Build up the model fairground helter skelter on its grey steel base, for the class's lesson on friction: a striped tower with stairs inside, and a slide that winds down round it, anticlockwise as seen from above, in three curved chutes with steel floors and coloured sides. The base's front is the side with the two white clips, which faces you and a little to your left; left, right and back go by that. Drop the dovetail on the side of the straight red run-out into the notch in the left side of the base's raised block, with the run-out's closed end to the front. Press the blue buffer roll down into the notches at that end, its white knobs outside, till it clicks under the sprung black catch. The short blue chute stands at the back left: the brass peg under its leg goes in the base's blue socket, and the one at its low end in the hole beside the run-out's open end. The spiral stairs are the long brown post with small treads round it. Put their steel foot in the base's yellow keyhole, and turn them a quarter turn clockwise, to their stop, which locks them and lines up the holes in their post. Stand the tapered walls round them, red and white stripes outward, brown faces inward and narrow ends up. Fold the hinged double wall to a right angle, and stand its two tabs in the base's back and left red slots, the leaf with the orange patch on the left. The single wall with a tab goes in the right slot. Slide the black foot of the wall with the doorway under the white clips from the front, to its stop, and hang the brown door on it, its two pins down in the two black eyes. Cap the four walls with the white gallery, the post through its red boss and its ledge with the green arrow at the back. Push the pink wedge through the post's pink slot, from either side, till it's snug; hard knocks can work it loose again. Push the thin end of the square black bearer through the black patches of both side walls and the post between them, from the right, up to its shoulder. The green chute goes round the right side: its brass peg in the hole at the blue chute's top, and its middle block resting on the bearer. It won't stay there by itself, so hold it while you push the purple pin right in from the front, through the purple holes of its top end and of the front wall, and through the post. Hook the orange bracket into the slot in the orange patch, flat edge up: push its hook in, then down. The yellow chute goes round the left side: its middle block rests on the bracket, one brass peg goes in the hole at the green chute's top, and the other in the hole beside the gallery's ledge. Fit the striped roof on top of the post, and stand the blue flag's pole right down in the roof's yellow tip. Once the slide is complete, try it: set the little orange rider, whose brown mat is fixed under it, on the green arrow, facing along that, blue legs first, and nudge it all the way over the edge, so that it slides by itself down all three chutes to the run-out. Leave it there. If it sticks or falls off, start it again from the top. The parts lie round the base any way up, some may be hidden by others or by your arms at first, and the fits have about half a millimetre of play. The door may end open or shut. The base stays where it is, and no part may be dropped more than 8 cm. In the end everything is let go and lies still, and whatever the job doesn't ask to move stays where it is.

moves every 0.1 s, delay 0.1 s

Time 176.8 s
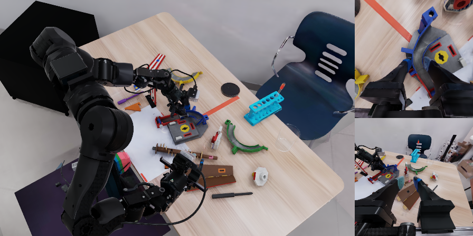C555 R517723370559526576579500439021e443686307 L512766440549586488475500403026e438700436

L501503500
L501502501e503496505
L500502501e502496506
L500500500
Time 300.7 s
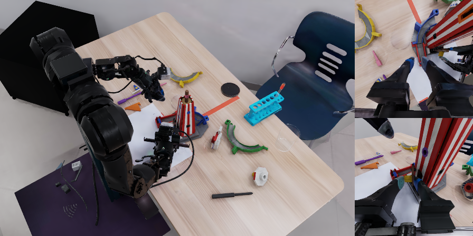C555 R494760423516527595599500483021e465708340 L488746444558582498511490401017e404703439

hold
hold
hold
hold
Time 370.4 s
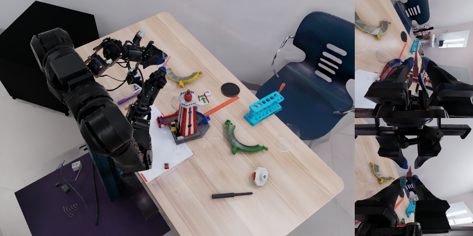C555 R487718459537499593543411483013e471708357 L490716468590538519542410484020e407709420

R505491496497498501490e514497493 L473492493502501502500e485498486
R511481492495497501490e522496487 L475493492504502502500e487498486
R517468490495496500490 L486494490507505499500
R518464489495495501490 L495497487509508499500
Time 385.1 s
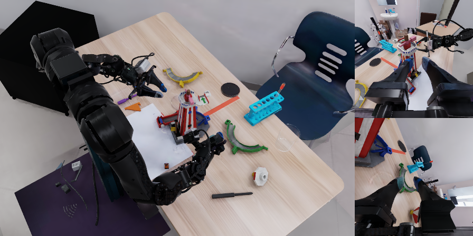C555 R537747405549524584559420489022e481701331 L491716425587520456455500411020e392696444

R508512496500515513500
R508510496501515512500
R509509494501515512500
R508510493501515513500
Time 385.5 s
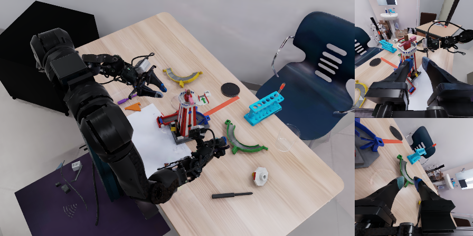C555 R541751403561533572568431475022e479703333 L491716425587520456455500411020e392696444

R509508491500515513500
R509507491500515513500
R510506489501515512500
R510506487501516512500
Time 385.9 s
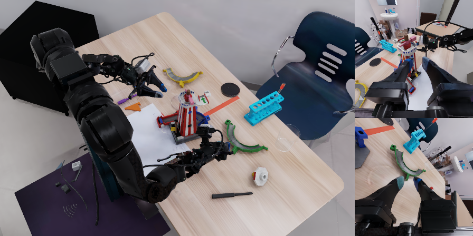C555 R545754399568545558572443459022e477704335 L491716425587520456455500411020e392696444

R510505485501516512500
R510503485501515512500
R510502482501515512500
R510501480501515512500
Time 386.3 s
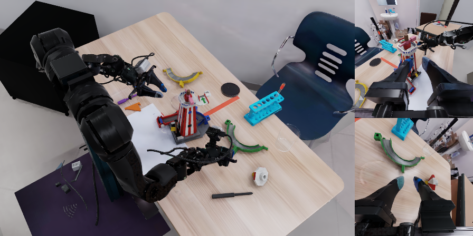C555 R549757392571557542569456443022e477705336 L491716425587520456455500411020e392696444

R509500479501515512500
R509500478500515512500
R508499477500515512511e500501504
R507498476501515511511e500501504
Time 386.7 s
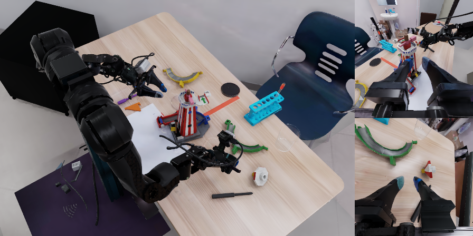C555 R552758383567569527562468429024e477705336 L491716425587520456455500411020e392696444

R504497476501515512507
R502498476501515512500
R502496477501515512500
R500496475501515512500
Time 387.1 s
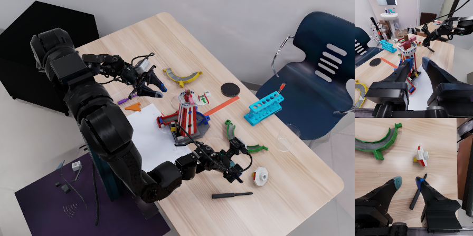C555 R553758374558580515551479416033e477705337 L491716425587520456455500411020e392696444

R498495476501514512500
R495496477501514512500
R492496480502514513500
R490496481502514513500
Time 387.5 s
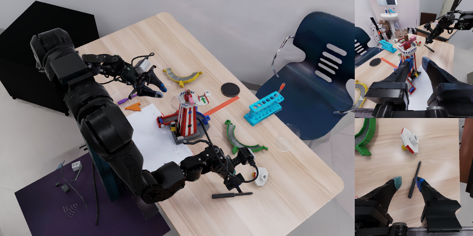C555 R551758365545589506536488407033e479704337 L491716425587520456455500411020e392696444

R489497483503514513500
R487498486503513513500
R492498492502508508500
R493499494502506506500
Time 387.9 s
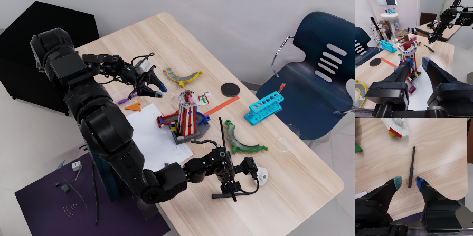C555 R546757359529596503520497402033e480703336 L491716425587520456455500411020e392696444

R491500494502507507500
R494500495501505505500
R496503497501503503500
R497506498501503503500
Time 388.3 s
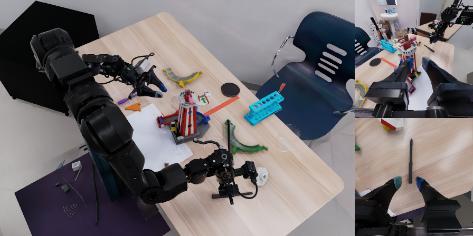C555 R543757357523597503513500401033e480703336 L491716425587520456455500411020e392696444

R497506497501503504500
R498507498500502503500
R500507500
R501508500
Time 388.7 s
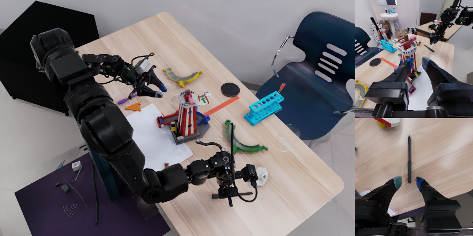C555 R543759356520598503510501401033e481703337 L491716425587520456455500411020e392696444

R500507501
R499504501
R499502502e501498496
Re502498496
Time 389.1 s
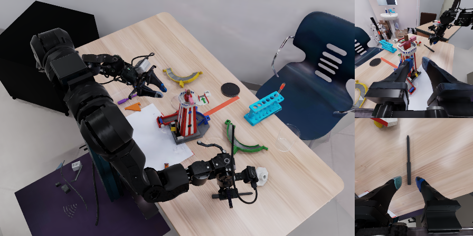C555 R543761357519598504510502400033e481703337 L491716425587520456455500411020e392696444

hold
R501500497
hold
hold
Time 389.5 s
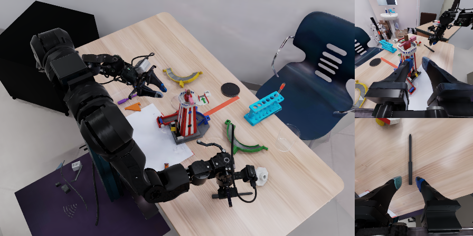C555 R543761357519598504510502401033e482703337 L491716425587520456455500411020e392696444

hold
hold
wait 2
R502507499
R505515499
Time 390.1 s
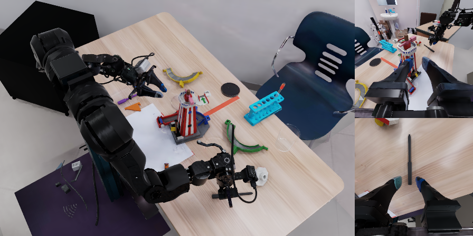C555 R543762357519598503510502401033e482703337 L491716425587520456455500411020e392696444

R504519500
R502518501
R500515503
R500513503
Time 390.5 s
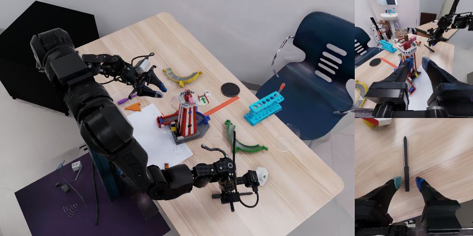C555 R545768355520598503509501400033e484702339 L491716425587520456455500411020e392696444

R500509504
R499507504
R499506504
R500505503
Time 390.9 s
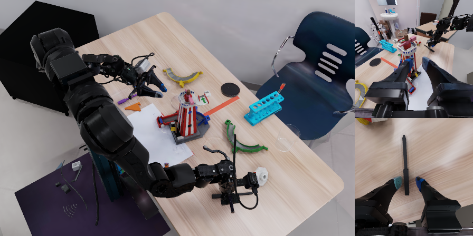C555 R546771355519598503509501400033e486702341 L491716425587520456455500411020e392696444

R499503503500500500467
R499501503500500499467
R499501504500499500480
R499501503500499500490
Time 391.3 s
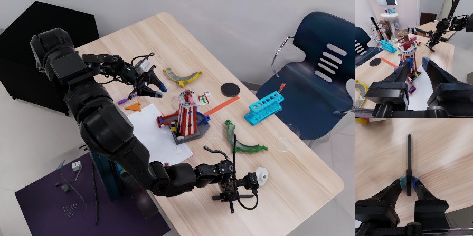C555 R546772356520598503509501400011e486702341 L491716425587520456455500411020e392696444

R498501503501499500490
R499500502501500500490
R499498501
R499496499
R499492498
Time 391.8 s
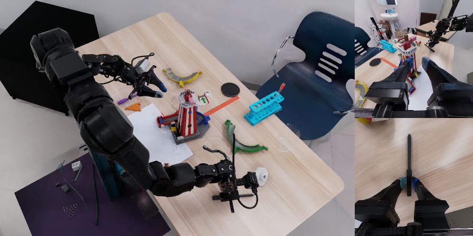C555 R546772356520598503510501401011e486702341 L491716425587520456455500411020e392696444

R500490497
R501485498
R502481497
R502478497
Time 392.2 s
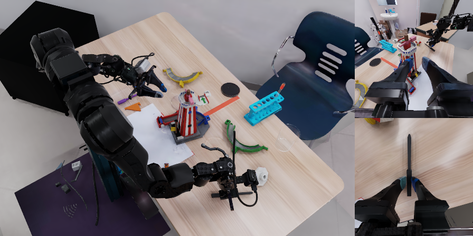C555 R545768357519598504510502401011e484702340 L491716425587520456455500411020e392696444

R502476497
R502485497
R502493497
R500499497
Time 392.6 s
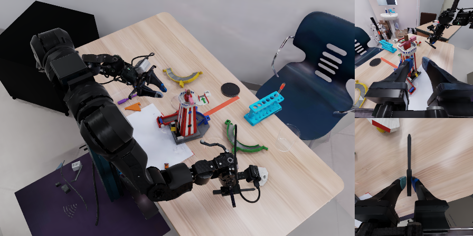C555 R545761357520598504510502401011e484702338 L491716425587520456455500411020e392696444

R501499497
R501498497
R501498497
R501499497
hold
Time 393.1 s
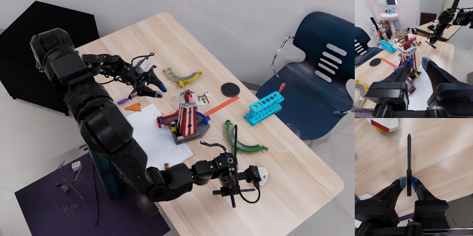C555 R545761356520598503510501400011e484702337 L491716425587520456455500411020e392696444

hold
hold
R498500502499496500490
R495500505500492500490
R492501509500486500490
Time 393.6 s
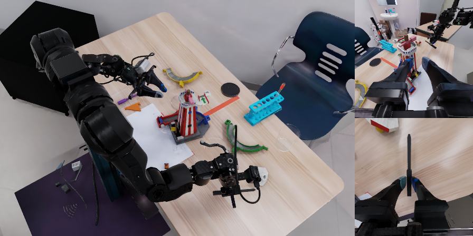C555 R545761357520598504512502401011e483702337 L491716425587520456455500411020e392696444

R490502511499482501490
R489501513499481501490
R489501513499481500490
R488501513500481500490
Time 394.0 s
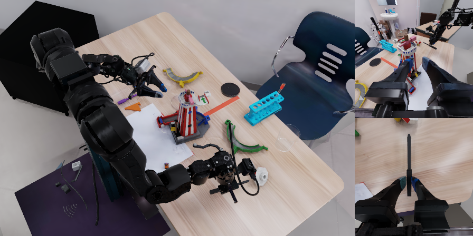C555 R542761361518598508535501406011e482702335 L491716425587520456455500411020e392696444

R488501513500480500490
R490501512499480500490
R490501513499481500490
R489501513500481500490
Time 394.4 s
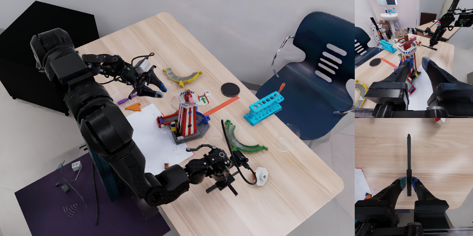C555 R537762365515598512558501419011e482702334 L491716425587520456455500411020e392696444

R490501514500481500490
R490501513500481500490
R490501514500480500490
R490500514500480499490
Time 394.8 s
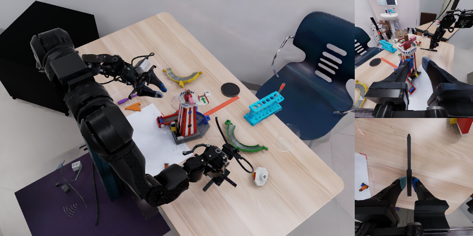C555 R532763370510598515577502437011e482702333 L491716425587520456455500411020e392696444

R490500514500481499490
R491500514500481499490
R491500514500481499490
R491499515500480500490e510494498
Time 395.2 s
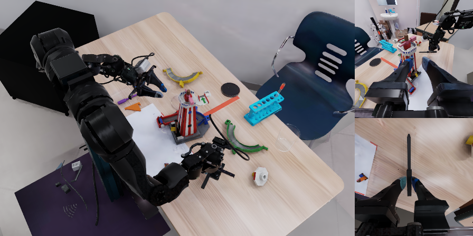C555 R528763375506599516591502459011e483701333 L491716425587520456455500411020e392696444

R491500514500480500490e512492497
R492500513500481499490
R490501513500481500490
R491502512500483500490
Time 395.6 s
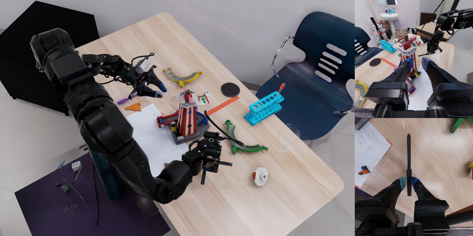C555 R524763380501599517599501485011e486699332 L491716425587520456455500411020e392696444

R493502512501486500490e512492501
R495506508500492500490e512492500
R499509502499496500490
R501509499
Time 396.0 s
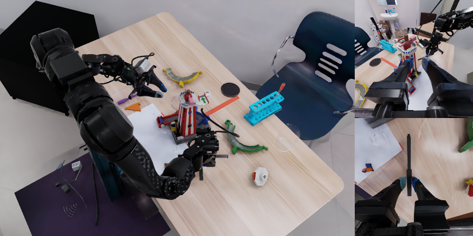C555 R521765384498598518600502501011e489697333 L491716425587520456455500411020e392696444

R500508501500498500490
R499508503e508494501
R498508504e509493501
R500508500
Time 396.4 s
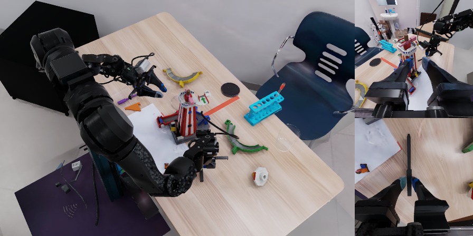C555 R521768384498598518600502503011e491696334 L491716425587520456455500411020e392696444

R502505498
R501502500
hold
hold
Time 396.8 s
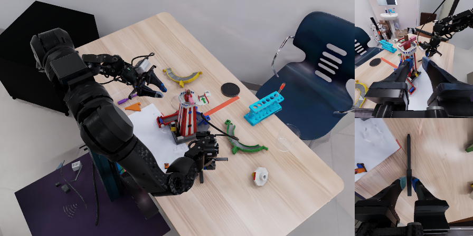C555 R521769383498598517600502503011e492696334 L491716425587520456455500411020e392696444

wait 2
R500502501
R500504501499501499490
R500505500
R500504500
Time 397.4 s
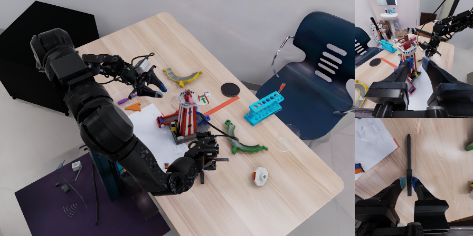C555 R522770383499599517600500502011e492696335 L491716425587520456455500411020e392696444

R500503499e506495500
R500503501e507494500
R500502500
R502502497
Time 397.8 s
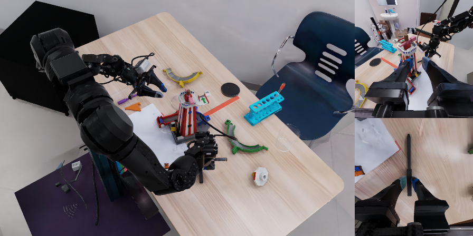C555 R521771384499598517600501502011e493695335 L491716425587520456455500411020e392696444

R501502498
R501502499
R500502499
R500501498e504496499
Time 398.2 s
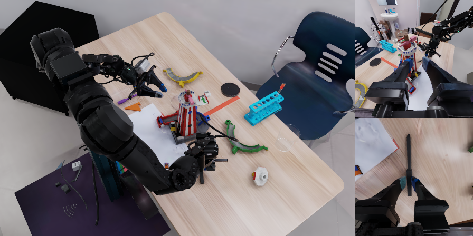C555 R522772384499598517600501502011e494695336 L491716425587520456455500411020e392696444

R500501498e504496499
R500500500
hold
hold
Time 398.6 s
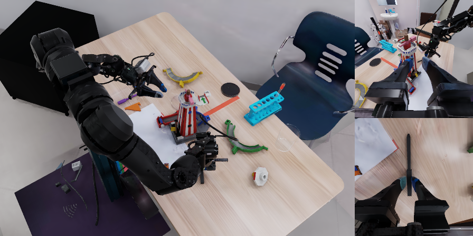C555 R522772384499599517600500502011e495694336 L491716425587520456455500411020e392696444

hold
R500501498500500500514
R500500499500500500511
R500500500500500500508
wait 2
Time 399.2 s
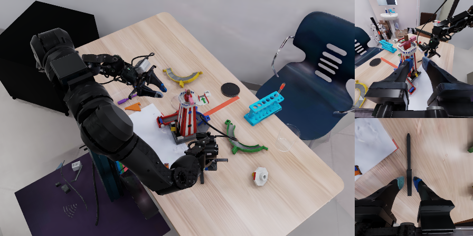C555 R522772384499599517600500502021e495694335 L491716425587520456455500411020e392696444

hold
R500498500
R500495500
R500492498
R500490499
R500486498
R501483498
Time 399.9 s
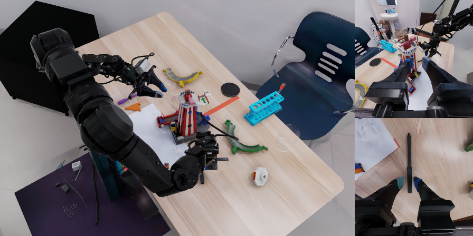C555 R522769383499599516600500502021e495693334 L491716425587520456455500411020e392696444

R501484498e507489491
R500487499e507489492
R500492499
R500497500
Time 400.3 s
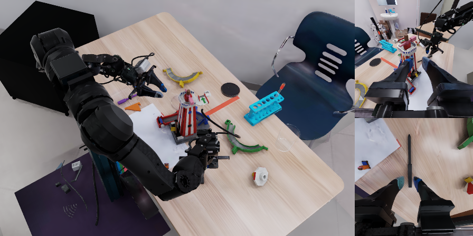C555 R522764382499599517600500502021e497689331 L491716425587520456455500411020e392696444

hold
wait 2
R499497499497500500500
R499495499493500500500
R500495501491499500500
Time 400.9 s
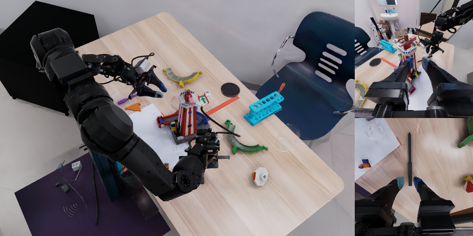C555 R522763381500599513600500501021e497689331 L491716425587520456455500411020e392696444

R499497502491499500500
R499499502492500501500
R500500499493501500500
R500500500495500500512
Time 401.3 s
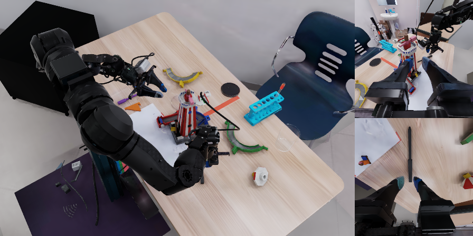C555 R522762380499600501600501502021e499690335 L491716425587520456455500411020e392696444

R499500500496500500512
R500500501497500500508
Re504497504
Re504497502
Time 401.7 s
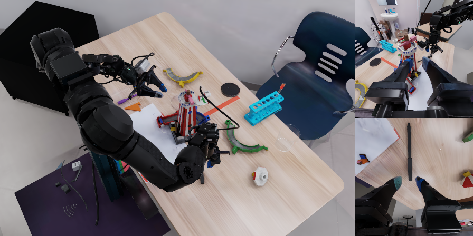C555 R522762380499600495600501502033e499690337 L491716425587520456455500411020e392696444

hold
hold
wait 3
R499509499
R498517498500500501500
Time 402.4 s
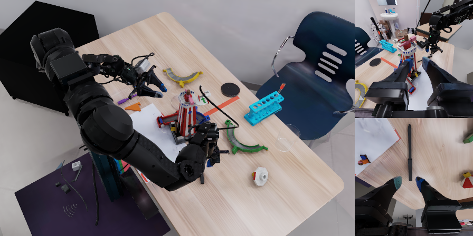C555 R522762381499600496600501502033e500689338 L491716425587520456455500411020e392696444

R497521498
R496520499
R497516499
R498513499
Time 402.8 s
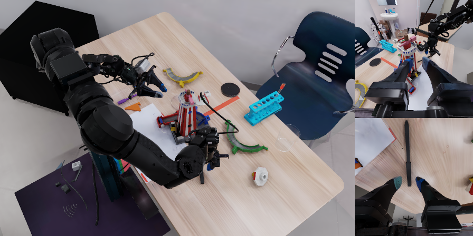C555 R522769380499600496600501501033e499691340 L491716425587520456455500411020e392696444

R498510499
R497508499
R498505500
R499504501
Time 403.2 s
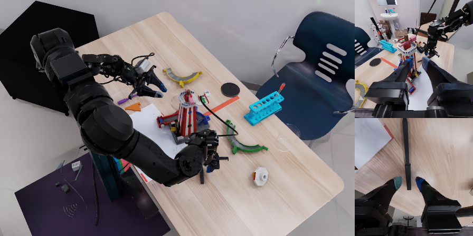C555 R522772380499600496600501501033e498692342 L491716425587520456455500411020e392696444

R499502501501499500466
R499501500501499500466
R499500500500499500480
R499500499499499500490
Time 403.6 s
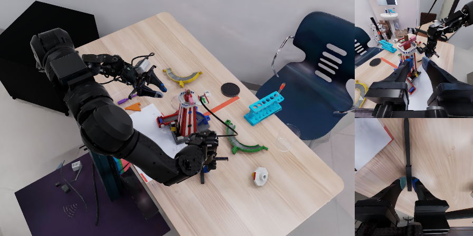C555 R522773380499600497600501501011e498692342 L491716425587520456455500411020e392696444

R499501499500499500490
R499500500500499500490
R499498499
R500495498499501500490
R501491499
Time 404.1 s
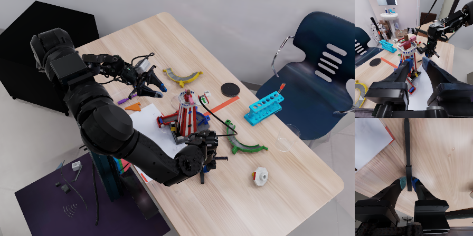C555 R522773380499600496600501502011e498692342 L491716425587520456455500411020e392696444

R502489500
R502485502
R502481501
R503478503
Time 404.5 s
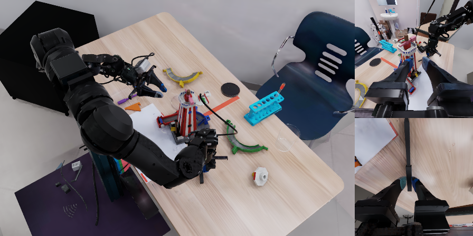C555 R521769379498600494600502502011e499691340 L491716425587520456455500411020e392696444

R503476503
R503484503
R503493502
R502498502
